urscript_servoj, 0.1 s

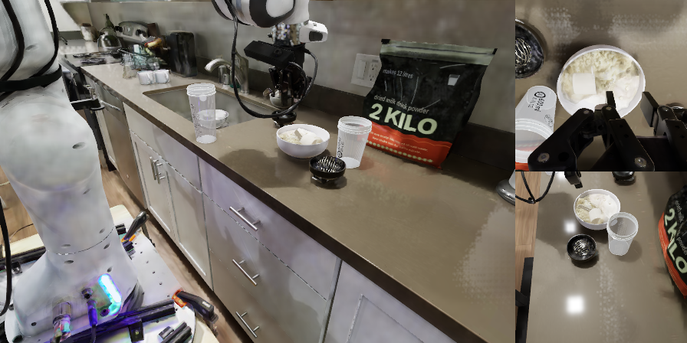R joints 2 -2 1 -126 8 135 -2, 571 51 176, 18 11 -98, -4 99 10, 35. Camera -2 -502 415, 55 66 -51, 77 -64 0
servoj([0.0354, -0.0414, 0.0213, -2.1947, 0.1382, 2.3504, -0.0398])
rq_move(153)

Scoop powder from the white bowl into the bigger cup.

servoj([0.0358, 0.0904, 0.0203, -2.0600, 0.0931, 2.3675, -0.0868])
rq_move(167)
